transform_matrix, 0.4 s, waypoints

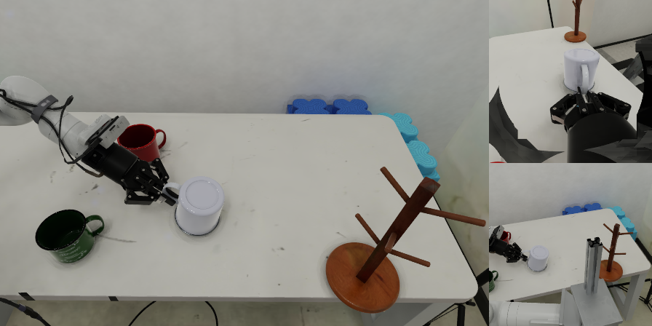R 435 72 53, -2 -84 -54, -100 2 0, 14. Camera 74 -220 637, 65 21 -73, 31 -95 1
matrix: -0.014 -1.000 -0.018 0.435 -0.535 0.023 -0.844 0.072 0.845 -0.002 -0.536 0.053; gripper: 0.014

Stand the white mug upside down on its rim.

matrix: 0.008 -1.000 -0.022 0.434 -0.449 0.016 -0.894 0.078 0.894 0.017 -0.448 0.027; gripper: 0.000
